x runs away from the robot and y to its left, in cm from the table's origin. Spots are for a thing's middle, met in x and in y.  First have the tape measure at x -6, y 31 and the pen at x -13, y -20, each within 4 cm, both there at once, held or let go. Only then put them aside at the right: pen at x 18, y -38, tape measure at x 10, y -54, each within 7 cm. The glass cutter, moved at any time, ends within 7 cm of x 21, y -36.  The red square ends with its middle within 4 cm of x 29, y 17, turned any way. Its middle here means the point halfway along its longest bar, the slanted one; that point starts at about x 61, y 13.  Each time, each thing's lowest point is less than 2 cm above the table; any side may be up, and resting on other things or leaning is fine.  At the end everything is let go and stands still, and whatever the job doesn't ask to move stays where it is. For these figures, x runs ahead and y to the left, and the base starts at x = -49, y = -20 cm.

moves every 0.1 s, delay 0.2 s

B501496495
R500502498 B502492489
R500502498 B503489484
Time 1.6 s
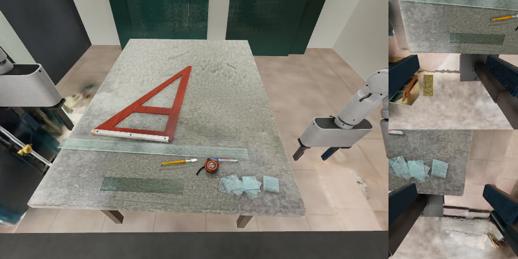C549 R603642341497600504600503500094e635604294 L398601344501600502600499497094e361567314 E500548

R500501498 B504487483
B505486480
B505486479
B505486479
B505486479
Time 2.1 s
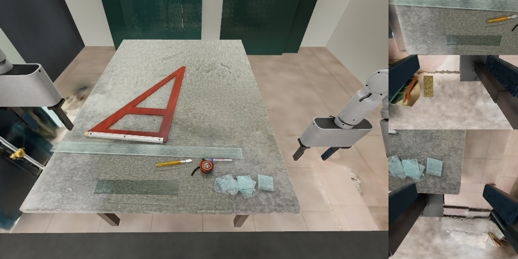C549 R606644336497600504600503500094e637605291 L401602340501600502600499497094e363568309 E500548

B505486479
B505486479
B505486479
B505486479
B505486479
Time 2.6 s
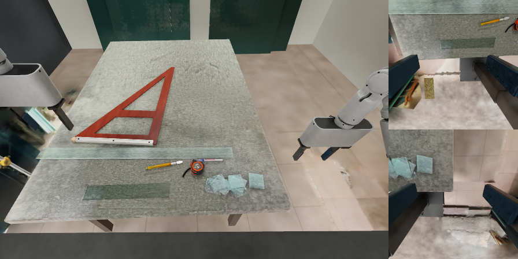C549 R607643341497600504600503500094e637605295 L401602344501600502600499497094e363568313 E500548

B505486479
B505486479
B505486479
B505486479
B505486479
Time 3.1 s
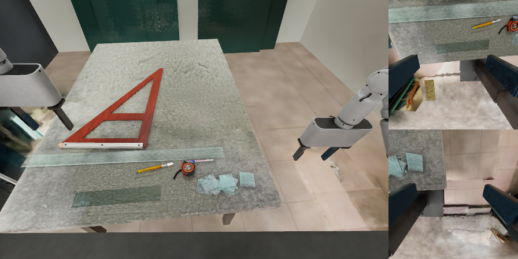C548 R607642339497600504600503499094e638604293 L402601344501600502600499497094e363567314 E500548

B505486479
B505486479
B505486479
B505486479
B505486479
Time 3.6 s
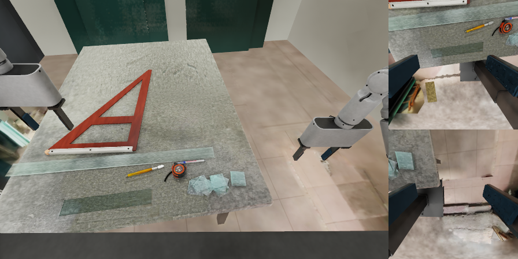C549 R605643340497600504600503501094e636604295 L399601342501600502600499498094e361567311 E500548

B505486479
B504486479
B504486479
B505486479
B505486479
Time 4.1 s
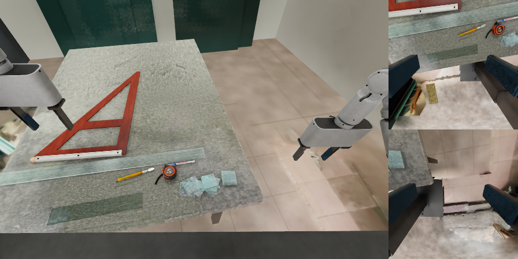C548 R605642341497600504600503502094e637603296 L400600341501600502600499499094e362566309 E500548

B505486479
B505487479
B505487479
B505487479
B505486479
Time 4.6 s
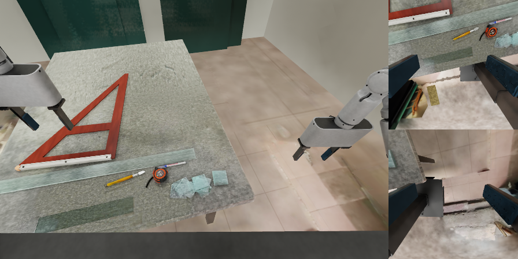C548 R604643338497600504600503501094e636605292 L399602341501600502600499498094e361568309 E500548

B505486479
B505486479
B505486479
B505486479
B505486479
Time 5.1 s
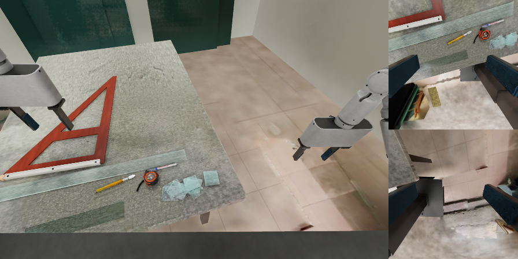C549 R602641343497600504600503501094e633603297 L397600344501600502600499498094e359566313 E500548

B504486479
B504486479
B504486479
B504486479
B504486479
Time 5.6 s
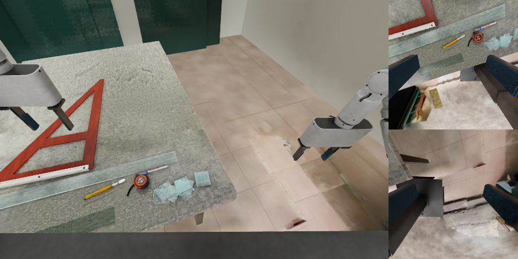C549 R605642339497600504600503500094e635604293 L400600343501600502600499497094e361566313 E500548

B504486479
B504486479
B503486479
B503486479
B503486479
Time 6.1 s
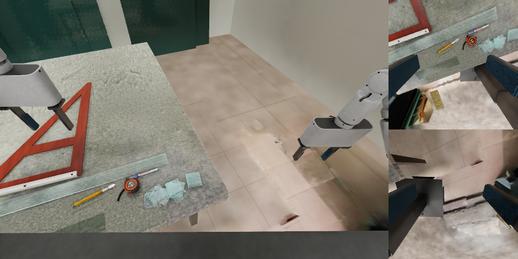C549 R607641338497600504600503500094e637603292 L401600341501600502600499497094e363566310 E500548

B504485479
B504485479
B504485479
B504486479
B503486479
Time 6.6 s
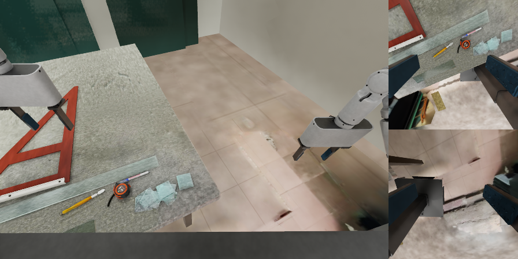C549 R607642341497600504600503500094e637603295 L401600345501600502600499497094e363566313 E500548

B503486479
B502489484
B502493490
B501496495
hold
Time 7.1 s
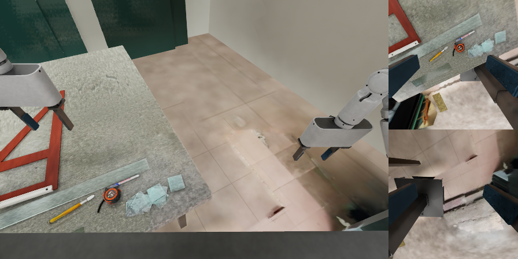C549 R604642338497600504600503500094e634604293 L398601341501600502600499498094e359567309 E500548

hold
hold
E643500
E643500
E600500
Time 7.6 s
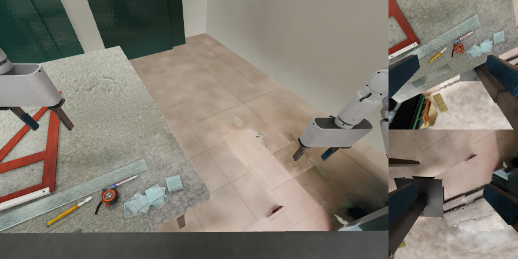C549 R602642339497600504600503501094e634604294 L397601340501600502600499498094e359567309 E509548

E529500
hold
hold
L502507500e501505499
L507524501498500500500e503518497
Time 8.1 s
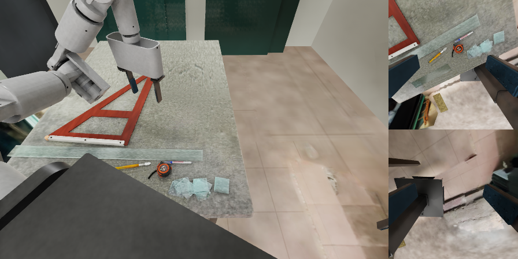C549 R641642280499600505589503454094e647603225 L461601379502600501587499451094e413570368 E528548

L513546501496500501500e506533494
L516567499495500501500e507547489
L514584495494501502500e506558482
L510595489494501503500e505564475
L504597482495502503500e502563469
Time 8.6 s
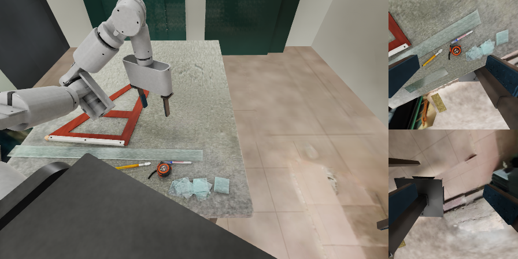C549 R641641280499600505589503454094e647603225 L467627379501600495587497450094e415585363 E528548

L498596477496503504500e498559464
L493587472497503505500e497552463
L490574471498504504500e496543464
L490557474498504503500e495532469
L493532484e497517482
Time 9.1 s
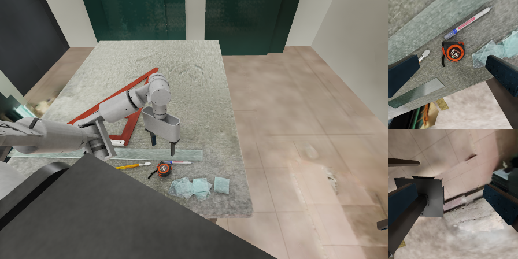C549 R641641280499600505589503454094e647603225 L466677366493599488584499445094e415613348 E528548

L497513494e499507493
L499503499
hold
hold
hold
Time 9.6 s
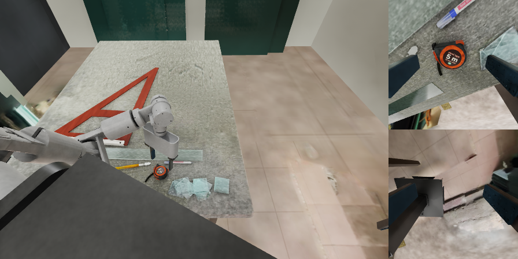C549 R641641280499600505589503454094e647603225 L464683362491599487583500444094e414619341 E528548

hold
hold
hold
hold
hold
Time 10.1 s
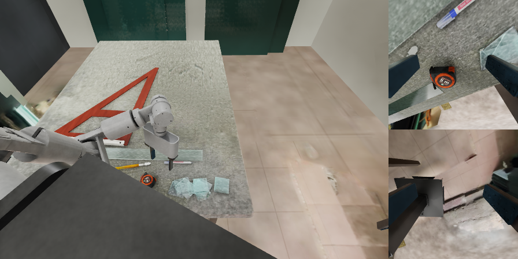C549 R641641280499600505589503454094e647603225 L464683362491599487583500444094e414619341 E528548

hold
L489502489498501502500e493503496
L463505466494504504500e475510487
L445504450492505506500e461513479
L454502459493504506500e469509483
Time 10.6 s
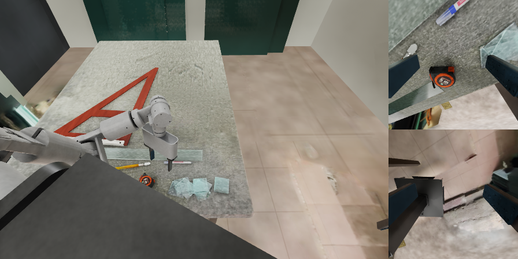C549 R641641280499600505589503454094e647603226 L455684353487598482581500441094e409621339 E528548

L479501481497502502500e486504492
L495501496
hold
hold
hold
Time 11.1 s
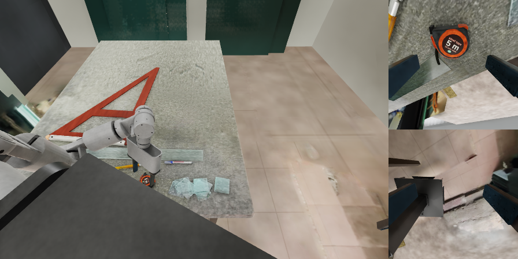C549 R641641280499600505589503454094e647603225 L446685346483596478579500439094e401624334 E528548

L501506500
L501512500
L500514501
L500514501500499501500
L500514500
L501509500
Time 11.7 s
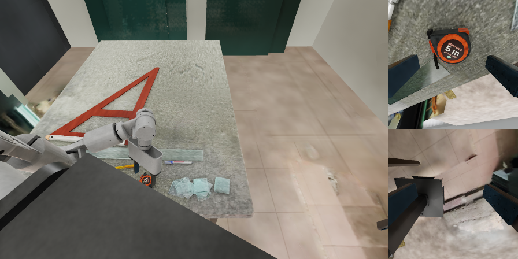C549 R641641280499600505589503454094e647603225 L446690346483596479580501440094e400624333 E528548

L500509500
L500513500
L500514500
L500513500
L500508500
